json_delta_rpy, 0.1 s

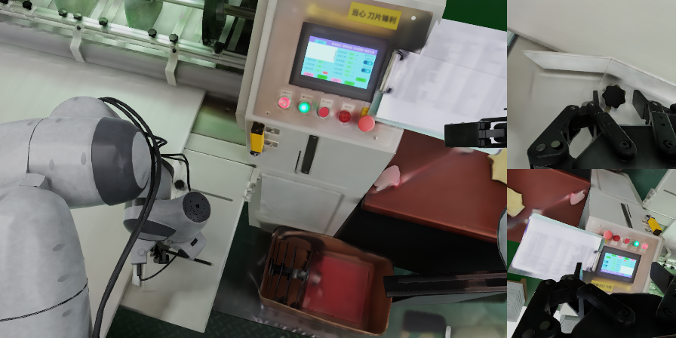R 349 -302 649, 47 -1 -88, -1 100 -1, 88. L 370 284 25, -1 47 -88, 100 7 2, 49. Camera 110 16 1098, 41 -2 -91, -5 -100 0

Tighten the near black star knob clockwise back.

{"left": {"rotation": {"roll": 0.0, "pitch": 0.2, "yaw": 0.9}}}
